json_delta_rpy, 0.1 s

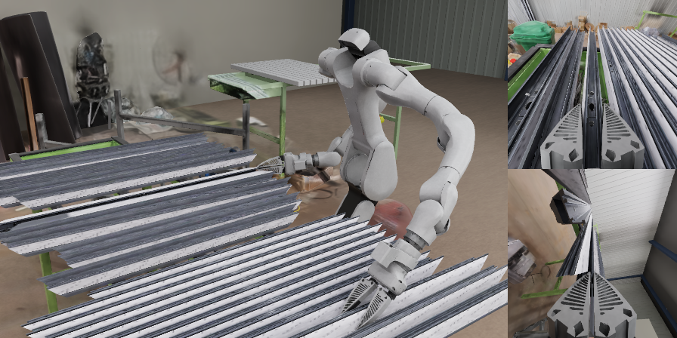R 222 -389 150, 96 -26 -11, 5 -22 98, 5. L 393 728 140, 71 9 -70, 22 -97 9, 50. Camera 1019 1682 955, -33 -88 -34, -94 35 0

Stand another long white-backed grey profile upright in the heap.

{"right": {"position": {"x": 0.0, "y": 0.2, "z": 0.5}, "grip": 0.00}, "left": {"position": {"x": 0.9, "y": 0.1, "z": 1.5}, "rotation": {"roll": 0.1, "pitch": -0.2, "yaw": 0.0}, "grip": 0.54}}
